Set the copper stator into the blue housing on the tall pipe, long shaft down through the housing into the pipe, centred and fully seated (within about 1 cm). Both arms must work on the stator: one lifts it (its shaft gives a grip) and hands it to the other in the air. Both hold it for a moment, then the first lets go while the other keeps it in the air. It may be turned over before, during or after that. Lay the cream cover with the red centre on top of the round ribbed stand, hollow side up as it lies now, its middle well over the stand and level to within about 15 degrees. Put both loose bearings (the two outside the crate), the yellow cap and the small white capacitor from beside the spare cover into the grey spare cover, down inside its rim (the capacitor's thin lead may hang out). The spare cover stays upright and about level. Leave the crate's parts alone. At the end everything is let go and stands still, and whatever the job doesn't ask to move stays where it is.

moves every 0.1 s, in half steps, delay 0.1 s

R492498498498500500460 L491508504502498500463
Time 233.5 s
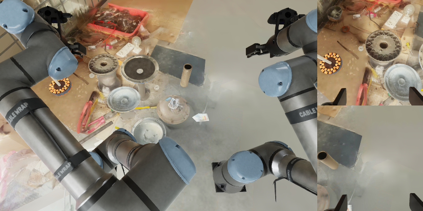C559 R599637392500586550600500500088 L415636391496587550600504502088

R484498497498498500460 L480516506502496500463
R460494494494496499460 L454542517506488501463
R440490492490494498490 L427564528508482502490
R409486487486490499460 L396594540512474500471
R383482484480488498471 L370616549514468501488
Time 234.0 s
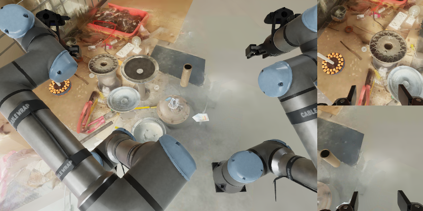C559 R595637392500587548600499502053 L410640393493586551600504506057

R359480481476486497482 L356636554516464501500
R343476478474484497482 L348648557518462502500
R333476476472482496500 L352660555518462502500
R328474475472482496500 L356668554518464502500
R326474472472480496500 L365678552516464503500
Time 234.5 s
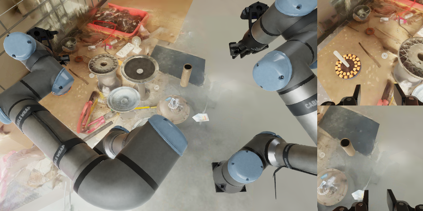C559 R575634389498593537600499509030 L389660401483581556597504524051

R324474472472480496500 L373684552516466503500
R326474472472482496500 L384692548516466503500
R330476473472482496500 L393698545514468503500
R350478475475484495500 L410690541514472501500
R368482479478486496500 L423680535512476500500
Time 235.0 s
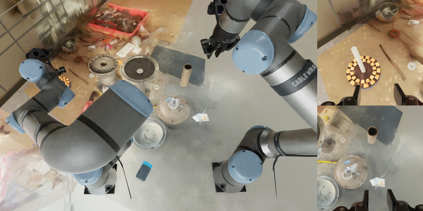C559 R549630386496597523598499519030 L370688409471576558591502541051

R397486483482490496500 L445646528510480500500
R423488488488492498500 L461614521506486501500
R451492492492496498500 L477574512504490501500
R470494496 L486544507
R484496497 L493524503
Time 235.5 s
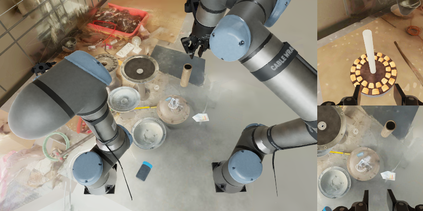C559 R534628383497599515597499524030 L362708413465573559587501550051

R492498498 L496512501
R496498499 L498506500
hold
hold
hold
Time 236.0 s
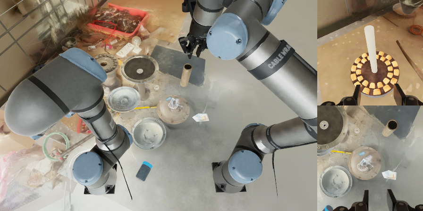C559 R533628383497599514597499525030 L361711414465573559586501551051

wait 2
R493498496 L494508509502500500500
R487494493 L490518518504500501500
R468486485498500500500 L475542542512500500500
R451480478 L462562566518500500500
R423468466496502499500 L456572577520500500500
R403458458496504499500 L453578580520500500500
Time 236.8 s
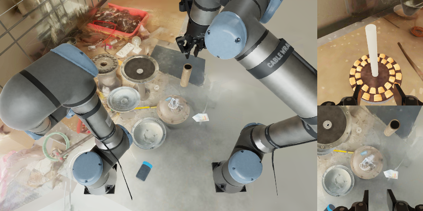C559 R529626382497599513597499525030 L358715418464571561586499551051

R382450449494506499500 L458572573518500500500
R369444442494506499500 L464566566516500501500
R361442439494506499500 L472556556512500500500
R356440436494506499500 L478546547510500500500
R358440436494506499500 L485532534506500499500
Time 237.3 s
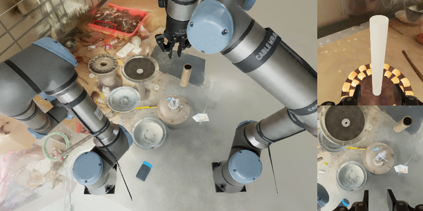C559 R512619374498599511598499522030 L352725428464565567586494551051

R360440437494506499500 L491520523
R375448444494506499500 L495512515502502500460
R390454451496504499500 L498506510502502500460
R416466462 L499502506502502500460
R437474471 L499500504
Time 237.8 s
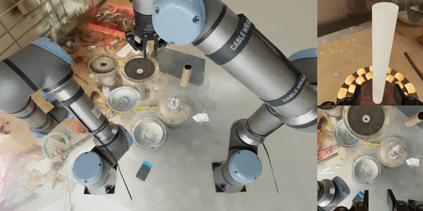C559 R492610365499600508598500519030 L350729431464563569586493551046

R461484482 L500500502500500500460
R476490489 L500500502500500500475
R489496494 L500500502500500500488
R495498497 L500500502500500500488
L500500500500500500488
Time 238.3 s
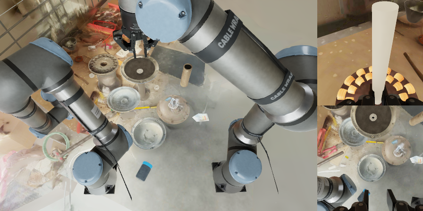C559 R486608363499600508598500519030 L350729431465563569586493551013

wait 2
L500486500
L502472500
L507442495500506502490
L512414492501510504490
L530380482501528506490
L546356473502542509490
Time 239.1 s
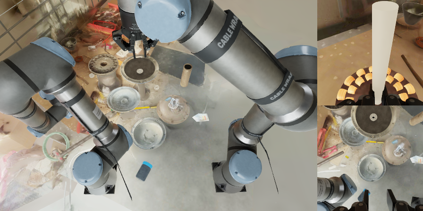C559 R486608362499600508598500519030 L351724431466564569587493549013

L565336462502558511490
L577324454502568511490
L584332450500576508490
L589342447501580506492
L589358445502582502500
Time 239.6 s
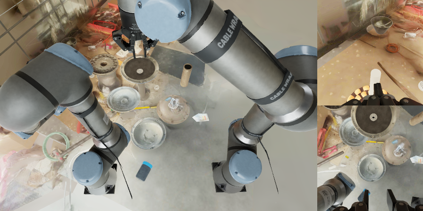C559 R486608362499600508598500519030 L360701426485563577598497521001

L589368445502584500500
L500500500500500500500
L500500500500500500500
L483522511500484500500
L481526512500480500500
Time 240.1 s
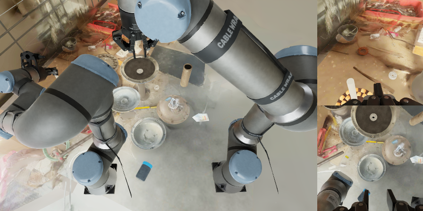C559 R486608362499600508598499519030 L368688421507563577600498493001

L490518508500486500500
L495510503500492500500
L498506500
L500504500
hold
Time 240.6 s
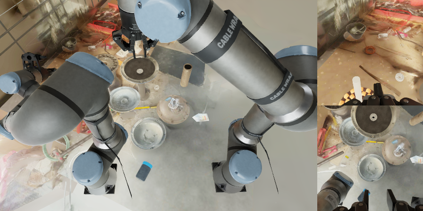C559 R486608362499600508598499519030 L366690422501563578600498500001

hold
hold
hold
hold
L499506494500496500540
L498512487498488500540
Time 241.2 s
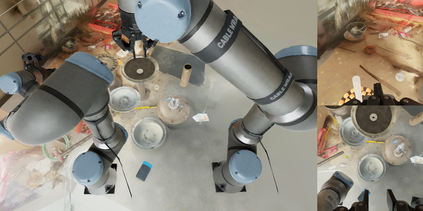C559 R486608362499600508598499519030 L366691422501563578600498500001

L498532471496470499540
L494548458492454500540
L496568452490440500540
L494584450488428500524
L494594458488424500510
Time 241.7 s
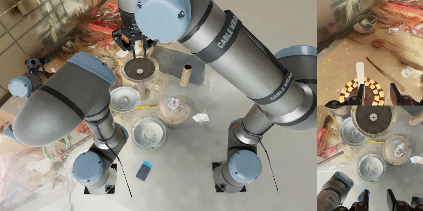C559 R486608362499600508598499519030 L366697418489566574599498517041

L495600464488424500509
L495586474492436500505
L496570481494448501500
L498546489496466501500
L499528494498478500500
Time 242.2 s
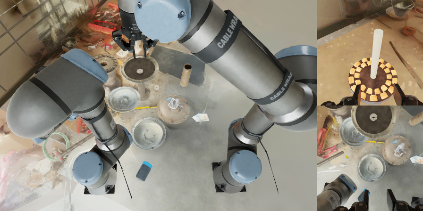C559 R486608362499600508598499519030 L365710413465570562587500550050

L498514498500488500500
L498506498
hold
hold
hold
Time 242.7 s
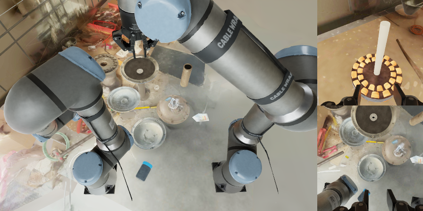C559 R486608362499600508598499519030 L365713412460570559583500556050

hold
hold
L496506509502502502500
L492514519503502505500
L479536543506502509500
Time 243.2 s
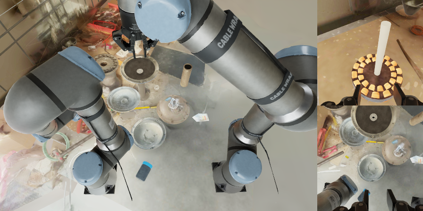C559 R486608362499600508598499519030 L365713412460570559583500556050

L468552565509504516500
L460562574510504518500
L460566577510504518500
L461564570509504516500
L465558562508502512500
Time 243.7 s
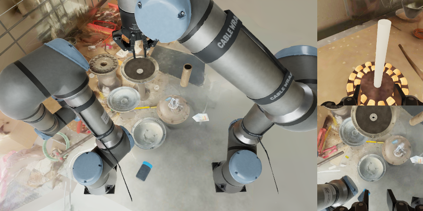C559 R486608362499600508598499519030 L360720421456564563584504555050

L469550551506502509500
L475542542507502507500
L482528529505502505500
L488518518
L494510511502500502460
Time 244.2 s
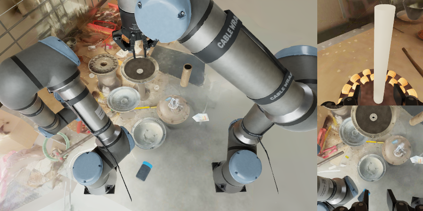C559 R486608362499600508598499519030 L356728428454560565584506554050

L496506507500500502460
L497502505500500500460
L497502504
L498500502500500500460
L500500502500500500476
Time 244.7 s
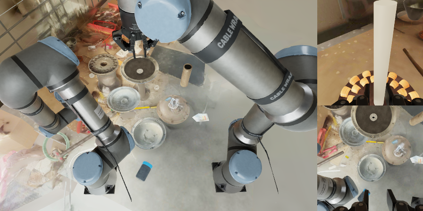C559 R486608362499600508598499519030 L355728429453559566584507554019

L500500500500500500488
L500500500500500500488
L500500500500500500488
hold
L500496498
L500490498
L500476498
L500462498
L500446500
L498436500
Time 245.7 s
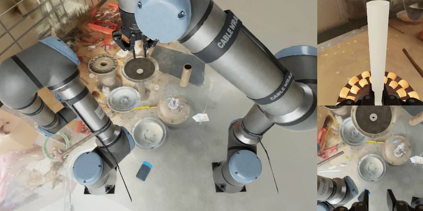C559 R486608362499600508598499519030 L355727429454560565584506554013

L500442500
L500450500
L500464500
L500474500
L500482500
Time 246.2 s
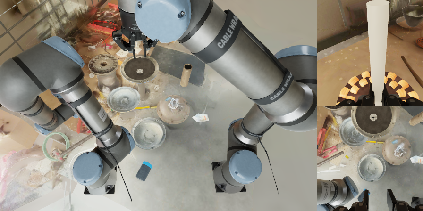C559 R486608362499600508598499519030 L355721429454560565584506554013

L500486500
L500490500
L500490500
L500492500
L500494500
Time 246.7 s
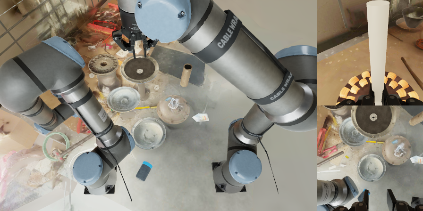C559 R486608362499600508598499519030 L355719429453560565584507554013

L500496500
hold
hold
hold
hold
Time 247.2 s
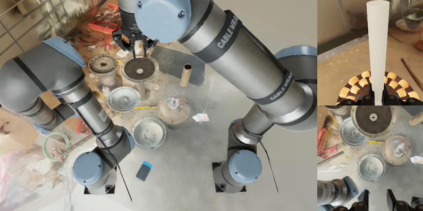C559 R486608362499600508598499519030 L355718429453559566584507554013

hold
L502492498500504500490
L505484497500508498490
L516456493502520498490
L525434487505530497490
L539404481509544498490
L548382475511556496490
L555370470511564494490
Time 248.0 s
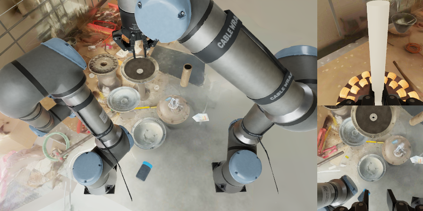C559 R486608362499600508598499519030 L358711428462558572590505544013

L562366468511568494490
L564370466509572494490
L569374463507572493490
L569382461508574491490
L569386461506574491490
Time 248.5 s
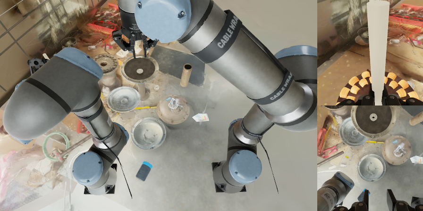C559 R486608362499600508598499519030 L367693424492556582600501510013

L570396459504574491490
L572400458504576491490
L574406456502576490490
L579406453500580490490
L584406448497582485490
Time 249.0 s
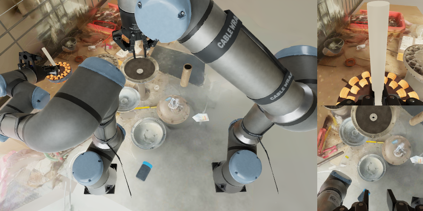C559 R486608362499600508598499519030 L375680418523555580597497475013

L589406445493584482490
L596406442488584479490
L598408439481584476490
L608406432472586470490
L613408429462586466490
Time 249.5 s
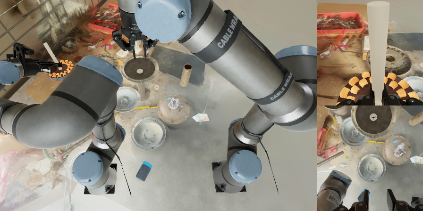C559 R486608362499600508598499519030 L386669412554556563580489441013

L618410424447582459490
L620414421434580456490
L623420419420574453490
L623424417410570453490
L625428419401562455490
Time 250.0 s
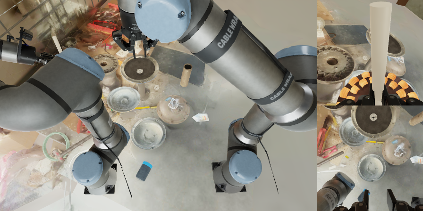C559 R486608362499600508598499519030 L404657401583553518545456422013

L625432419394556458490
L626438422385548462490
L626442424378544467490
L627448426373538474490
L629452428369534479490
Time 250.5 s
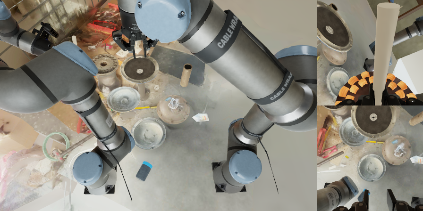C559 R486608362499600508598499519030 L423648390590530469512413452013

L630456433366530485490
L632460435364528488490
L633464439363524490490
L636468444363522492490
L641472451360518494490
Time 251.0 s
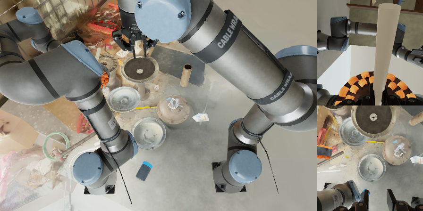C559 R486608362499600508598499519030 L442643380585493448502401516013

L644476456360514496490
L648482463360512498490
L652484468361510502490
L648488473365508503490
L646492477371506504490
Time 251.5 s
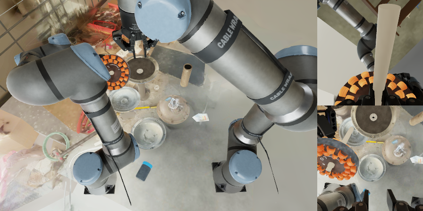C559 R486608362499600508598499519030 L464640373582458461504436577013

L628494481385504503490
L613498484399504504490
L586498489422502502490
L565498493442502502490
L540496496463502501490
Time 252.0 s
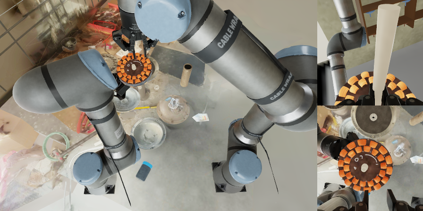C559 R486608362499600508598499519030 L483640370583446487507486599013

L523496497478502499490
L511496498486502499490
L504494499492500498490
L502494500
L500494500
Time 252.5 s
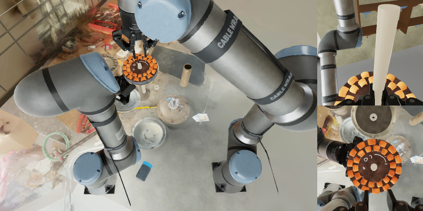C559 R486608362499600508598499519030 L487640370583445493507498600013

L500494500
hold
hold
hold
hold
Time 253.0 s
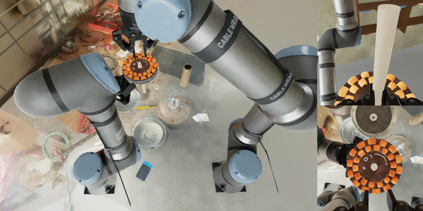C559 R486608362499600508598499519030 L487639370583444494507500600013

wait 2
R499508506498502500500
R495516513496502499500
R490540529491502496500
R485562544487500493500
R484574546487500491500
R485580544487500491500
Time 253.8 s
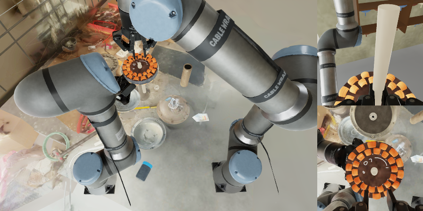C559 R485611365500600505598499518030 L487639370583444494507500600013

R489578533491500494500
R494574521495500495500
R498560512
R499550506
R502532502
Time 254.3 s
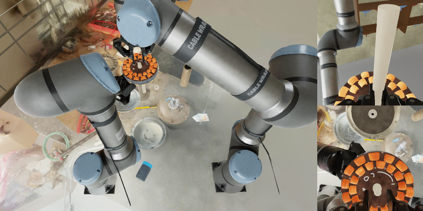C559 R483622370504600500598496518030 L487639370583445494507499600013

R502520500
R500512500500500500470
R500506500500500500470
R500504500500500500470
hold
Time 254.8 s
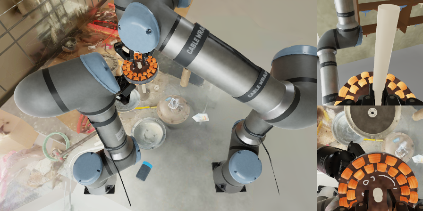C559 R484626370504600500598496518023 L487639370583445494507499600013

R500500500500500500485
R500500500500500500488
R500498500500500500488
R500498500500500500488
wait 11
L500502500500500500533
L498502500500500500533
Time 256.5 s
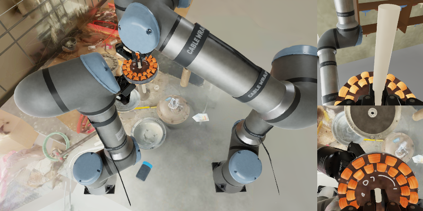C559 R484626370504600500598496518012 L487639370583444494507500600013

L498502500500500500533
L498502500500500500533
L485508501500500500528
L475512503502500500511
L443522507506498501500
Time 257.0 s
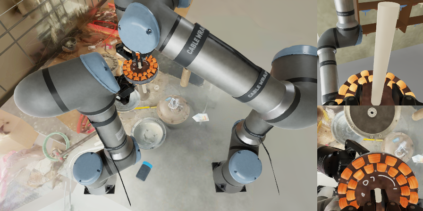C559 R484626370504600500598496518012 L486639370583444494507500600046

L418532510509496504500
L412534519531488510500
L413536525548480516500
L421536537574468525500
L427536546598460532500
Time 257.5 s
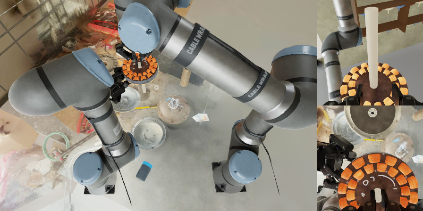C559 R484626370504600500598496518012 L476643372585447492503490599045

R498502508 L430538553615454538500
R499502516 L431536557626452540500
R494504540500500502490 L433536560635456540500
R491504562 L432536562639458541500
R486508587499500504490 L435536560641466541500
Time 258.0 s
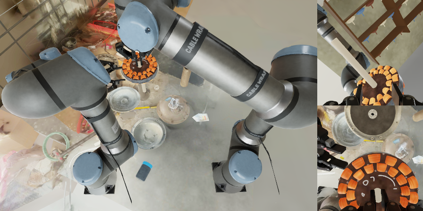C559 R483626372503600500598497518012 L465649379595470489489436576045

R485510605 L435534558643474542500
R484514617 L437534557645482542500
R483518625499500504490 L439532557646490542500
R482522629 L445534558646500542500
R481526631 L449536561646506544500
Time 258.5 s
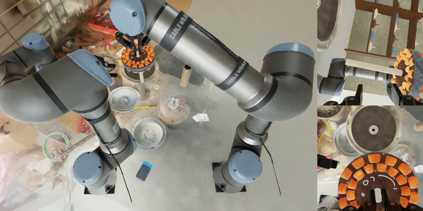C559 R481627387502600500598498518012 L456654388600499490500401512045

R481530631 L458542565644516544500
R484534629 L465548570644522544500
R485534622 L476556575642532545500
R485534613 L484562580640540545500
R488528589 L493568584635546546500
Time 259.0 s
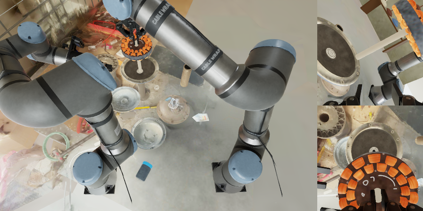C559 R478632406501600500598499518012 L450661398596528493519422441045

R492524570 L498570587631552547500
R495516546 L502566582617550545500
R496510528 L505560575606546540500
R499506516 L504546558581536533500
R498502508 L505534546562528525500
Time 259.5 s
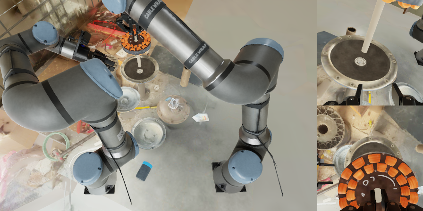C559 R477635416501600500598499518012 L449671410585553497511478403045

R499502504 L504520529540518516500
L503512517525512509500
L502506509513506505500
L501502504507504504500
hold
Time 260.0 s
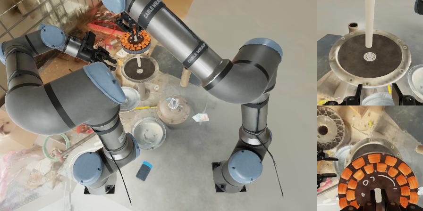C559 R477635417501600500598499518012 L450675414580560501502499400045

hold
hold
hold
hold
hold
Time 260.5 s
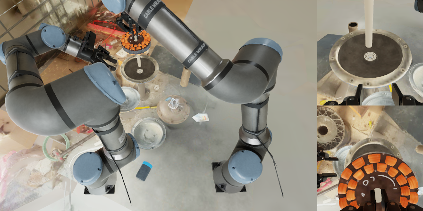C559 R477635417501600500598499518012 L450675415579561501501501400045

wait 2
R498512498
R497526495
R497542495
R495552495
R495554495
R497552495
R498538498
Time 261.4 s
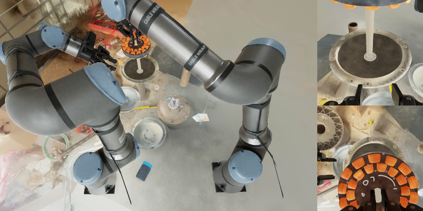C559 R476642416501600500598499518012 L450675414579561501501501400045

R498524498
R498512498
R498504498
hold
hold
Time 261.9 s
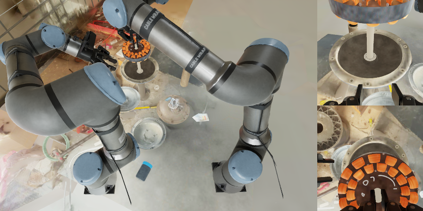C559 R476646416501600500598499518012 L450675414579561501501501400045

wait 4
R502500502
R502504502
R502508502
R502512502
R502516502
R502516502
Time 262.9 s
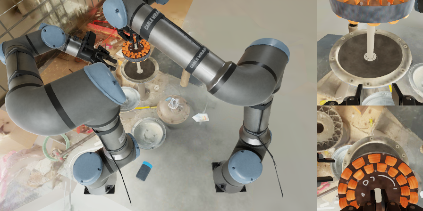C559 R476646416501600500598499518012 L450675415579561501501501400045

R502514502
R502510502
R502508502
R502506502
R502506502
